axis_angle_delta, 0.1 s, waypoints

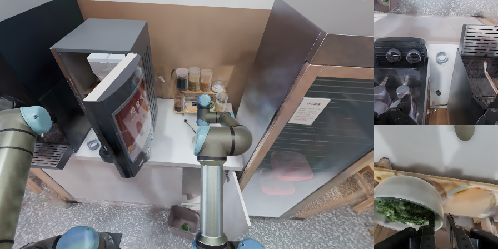R 941 -125 103, 71 3 -70, -13 99 -9, 20. L 371 529 444, 51 1 -86, -2 100 0, 88. Camera -93 -59 969, 69 2 -73, 6 -100 3

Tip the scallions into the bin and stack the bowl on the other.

right position: 0.1 0.0 -0.7; rotation: 0.61 -0.75 -0.24 0.1; gripper: 0.0
left position: 0.0 0.0 0.0
